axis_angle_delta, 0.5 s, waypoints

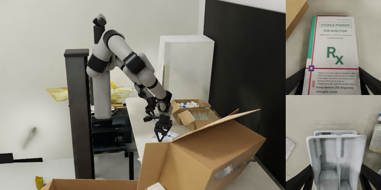R 282 -227 58, -10 0 -99, 50 87 -5, 63. L 341 135 20, 31 -68 -67, -91 -42 1, 70. Camera -59 -1743 866, 15 93 -34, 99 -16 0

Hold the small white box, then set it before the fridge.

right position: 0.1 0.0 -0.3; rotation: -0.02 -0.90 -0.44 0.4; gripper: 5.8
left position: 0.0 0.0 0.0; rotation: 0.14 -0.84 0.52 0.1; gripper: 6.7
